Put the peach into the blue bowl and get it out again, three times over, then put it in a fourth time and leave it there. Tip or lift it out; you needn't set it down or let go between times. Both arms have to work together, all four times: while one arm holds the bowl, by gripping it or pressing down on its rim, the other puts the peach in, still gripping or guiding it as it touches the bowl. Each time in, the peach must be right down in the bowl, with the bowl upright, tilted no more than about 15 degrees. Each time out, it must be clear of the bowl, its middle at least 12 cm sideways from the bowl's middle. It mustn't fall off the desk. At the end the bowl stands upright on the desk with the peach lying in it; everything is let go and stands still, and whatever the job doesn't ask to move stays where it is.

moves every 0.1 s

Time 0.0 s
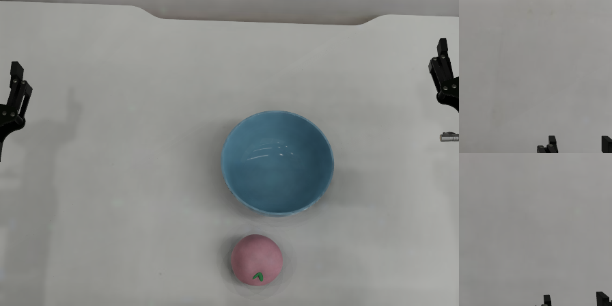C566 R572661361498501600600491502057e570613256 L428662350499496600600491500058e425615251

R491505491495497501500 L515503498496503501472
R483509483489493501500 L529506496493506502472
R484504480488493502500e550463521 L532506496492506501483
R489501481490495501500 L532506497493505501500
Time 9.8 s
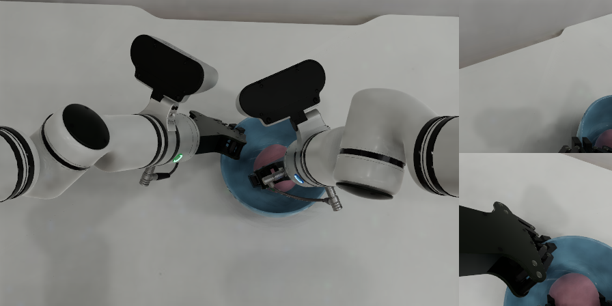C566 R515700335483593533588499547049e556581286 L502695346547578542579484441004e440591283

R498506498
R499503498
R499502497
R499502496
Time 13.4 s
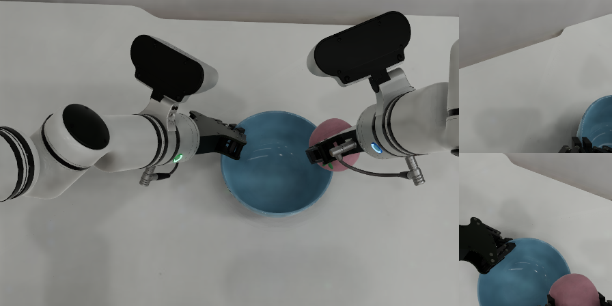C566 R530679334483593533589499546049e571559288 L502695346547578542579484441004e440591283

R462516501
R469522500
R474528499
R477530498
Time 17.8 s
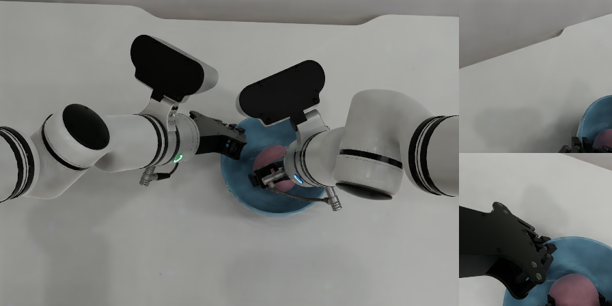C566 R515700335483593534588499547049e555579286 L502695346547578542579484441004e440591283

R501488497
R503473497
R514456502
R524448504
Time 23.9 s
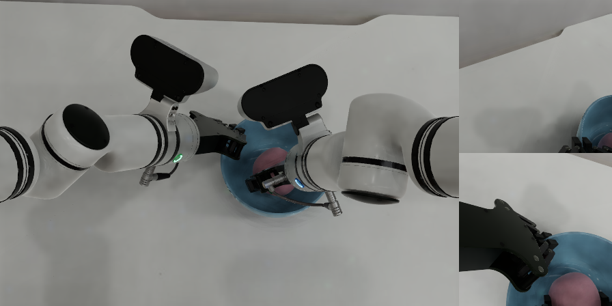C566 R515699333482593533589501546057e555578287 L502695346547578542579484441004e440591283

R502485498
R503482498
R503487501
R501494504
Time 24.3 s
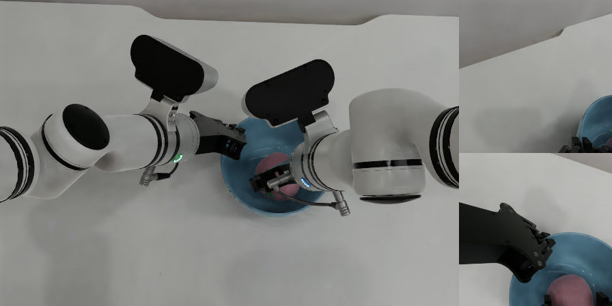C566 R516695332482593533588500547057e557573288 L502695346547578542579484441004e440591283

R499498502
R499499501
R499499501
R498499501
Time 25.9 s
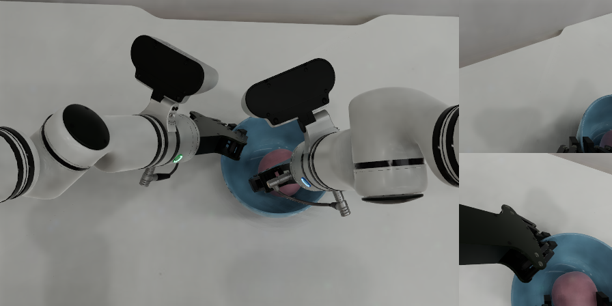C566 R516693331482593533589501546057e558571288 L502695345547578541579483441015e440590284

R505477497 L499491501500500500514
R508468496 L497483502
R512461498 L493471508
R516459499 L489464510
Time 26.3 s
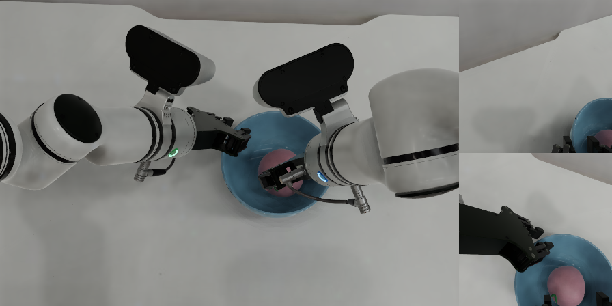C566 R519681328482593532588501547057e564561289 L501688344548578540578483440023e436583287

R517459500 L485463511
R516461500 L483466511
R510476502 L489480509
R504491503 L496491507
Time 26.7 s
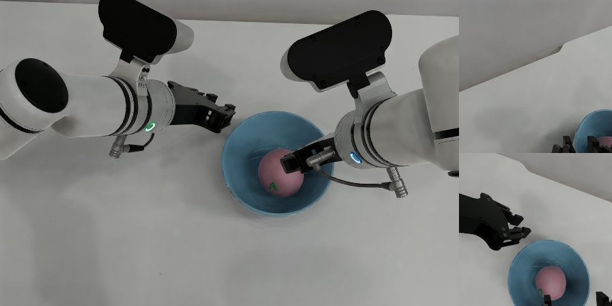C566 R524669328482593533588500547057e570550288 L496679347547578541579484440023e431573290

L500498502
L500498502
L500498502
L500498502
L499498503
L499498503
L500498503
L500498503
L500498503
L500498503
L500498503
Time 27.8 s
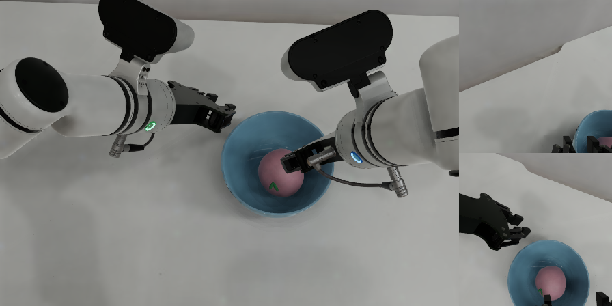C566 R524669328482593533588500547057e570549288 L496678347547578541579483440023e431573290

L499499502
hold
hold
hold
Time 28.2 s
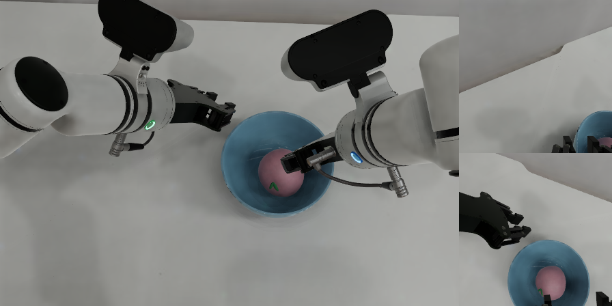C566 R524669328482593533588500547057e570549288 L496678347547578541579484441023e431573290

hold
hold
hold
hold
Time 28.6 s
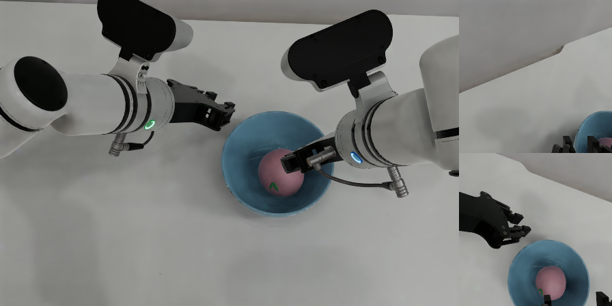C566 R524669328482593533588500547057e570549288 L496678347547578541579483441023e431573290

hold
hold
hold
hold
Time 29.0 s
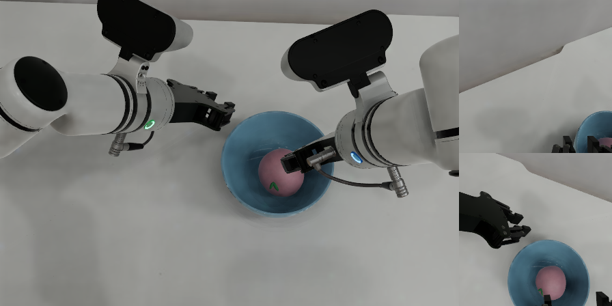C566 R524669328482593533588500547057e570549288 L496678347547578541579483441023e431573290

done
